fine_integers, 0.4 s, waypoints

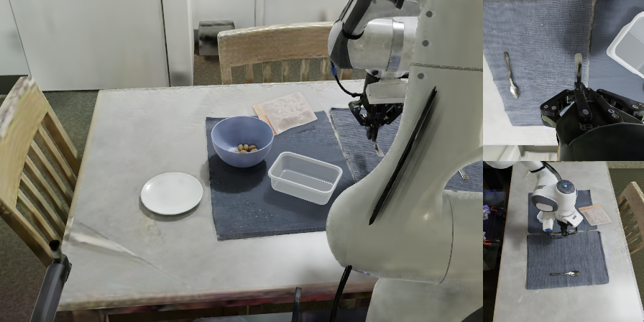R 580 -123 89, -1 0 -100, -1 100 0, 8. Camera -404 261 837, 77 -6 -64, -8 -100 0
57988,-12317,8874,131,-31352,-45,829

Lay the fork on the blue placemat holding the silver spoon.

58148,-12480,7368,69,-31375,-12,7
